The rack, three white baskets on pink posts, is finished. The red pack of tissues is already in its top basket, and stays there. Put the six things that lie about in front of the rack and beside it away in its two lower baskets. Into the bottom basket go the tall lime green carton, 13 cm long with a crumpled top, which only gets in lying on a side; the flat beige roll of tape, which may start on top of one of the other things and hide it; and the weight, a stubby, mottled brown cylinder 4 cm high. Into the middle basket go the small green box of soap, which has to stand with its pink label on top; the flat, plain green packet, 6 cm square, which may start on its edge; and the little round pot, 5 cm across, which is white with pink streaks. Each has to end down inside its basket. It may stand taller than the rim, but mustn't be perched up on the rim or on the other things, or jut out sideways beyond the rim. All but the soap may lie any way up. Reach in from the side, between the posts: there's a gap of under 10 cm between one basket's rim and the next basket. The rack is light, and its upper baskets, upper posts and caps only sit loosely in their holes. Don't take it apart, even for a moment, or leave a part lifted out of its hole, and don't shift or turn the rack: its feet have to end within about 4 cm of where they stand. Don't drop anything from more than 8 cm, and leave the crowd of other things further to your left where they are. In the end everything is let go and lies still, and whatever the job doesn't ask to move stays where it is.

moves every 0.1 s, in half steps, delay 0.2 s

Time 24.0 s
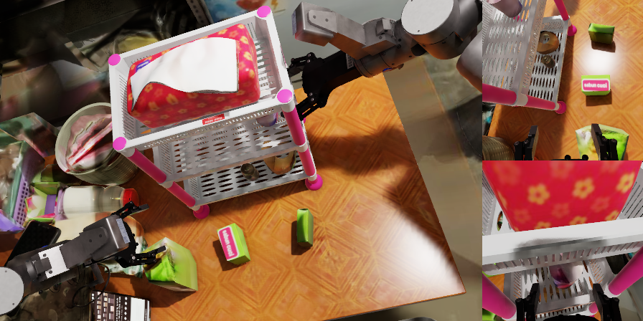C563 R479663349415552503503500600070e580628279 L414678296544581539519534408069e371623188

R589450510497508501500 L507508485507560555500
R569462508 L505512478509562556500
R533478502 L501514471509562556500e493474515
R511488504 L501514465509562556500e490468505
R498494499 L495514456510562558500
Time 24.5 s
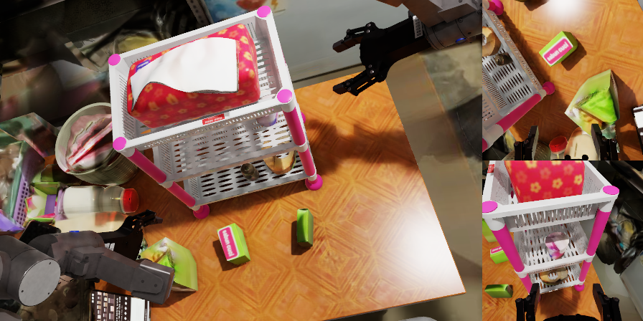C563 R499654351415552506508501600070e592624275 L413682291515595528452532418069e371625196

R498496499 L501516452510560558500
R498496499 L508516450509548551500
R498496499 L514514450505536544500
R499496502 L512508468501518523500
L511506485499506504500
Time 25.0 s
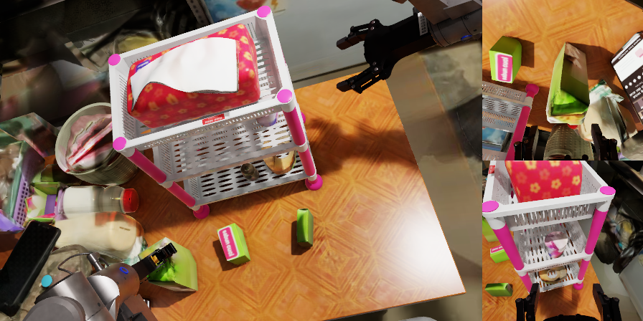C563 R499653351415552506508501600070e592624275 L411685282481591538412502452069e369620195

hold
hold
hold
hold
L495520509
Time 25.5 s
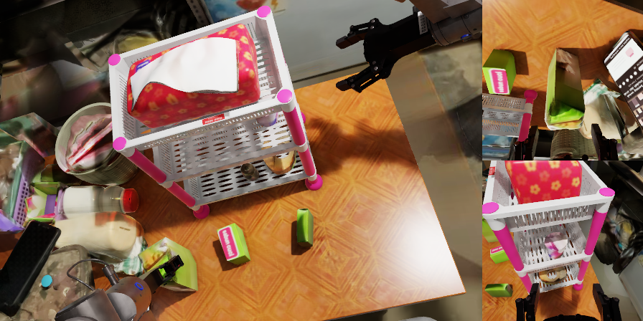C563 R499653351415552506508501600070e592623275 L413685280481591538411500454069e369620195

L490540518
L491550516
L491548514
L494542513
L492538510
L496532507
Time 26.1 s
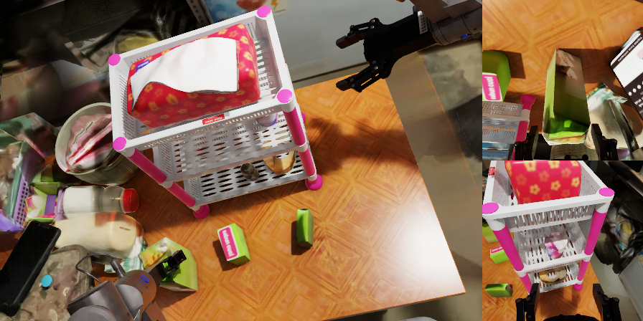C563 R499653351415552506508501600070e592623275 L410695285481590538411500454069e370624197

L496526505
L499518504e499496510
L497512501e499492510
L495504503
L496502501
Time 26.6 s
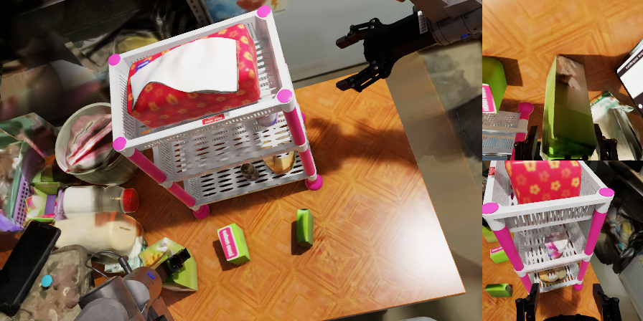C563 R499653351415552506508501600070e592623275 L410700286481591538411500455069e371625198

L497502501499500502474
L497502501499500502474
L499502502500500500482
L500502500500500500486e499492504
L500502500500500500487
